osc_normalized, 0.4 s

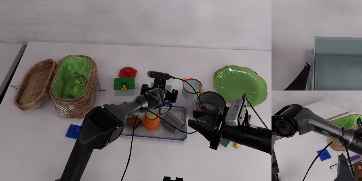R 176 -83 346, 40 90 -18, 89 -43 -15, 32. L 492 -7 56, 69 -12 -71, -18 -98 0, 99. Camera -217 56 957, 62 4 -78, 6 -100 0

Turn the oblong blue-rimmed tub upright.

[0.000, 0.000, 0.000, 0.000, 0.000, 0.000, 0.36, 0.001, -0.002, -0.001, 0.000, 0.000, 0.000, -1.00]
